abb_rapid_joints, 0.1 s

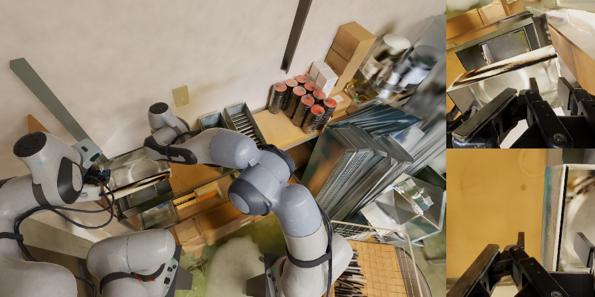R joints 42 41 12 -81 -3 124 22, 442 310 138, -6 10 -99, -50 86 12, 60. L joints 15 -66 21 -159 17 104 11, 214 459 341, 15 3 -99, -21 98 0, 30. Camera -84 13 1117, 53 2 -85, 8 -100 2
T_ROB_R: MoveAbsJ [42.0,41.0,12.2,-81.0,-2.5,124.4,22.4], vmax, fine, tool0;
T_ROB_R: g_MoveTo 60.1;
T_ROB_L: MoveAbsJ [14.7,-65.5,21.4,-158.5,17.3,103.7,11.0], vmax, fine, tool0;
T_ROB_L: g_MoveTo 29.7;

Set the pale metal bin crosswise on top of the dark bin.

T_ROB_R: MoveAbsJ [41.9,40.5,12.2,-81.3,-2.5,124.3,22.6], vmax, fine, tool0;
T_ROB_L: g_MoveTo 30.0;
